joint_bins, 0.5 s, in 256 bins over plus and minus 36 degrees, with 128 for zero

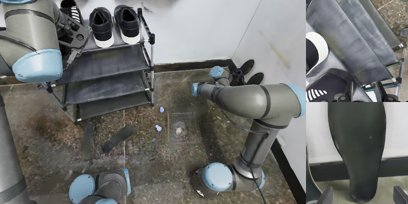R joints -93 -114 -111 -37 40 86, 559 -672 138, 5 -79 -61, -100 1 -9, 88. L joints -83 -68 -71 -96 95 125, 382 239 660, 54 15 -83, -77 48 -41, 35. Camera -111 -9 1007, 57 -4 -82, -8 -100 -1

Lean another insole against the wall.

145 134 124 121 135 126 254 128 128 128 128 128 128 102
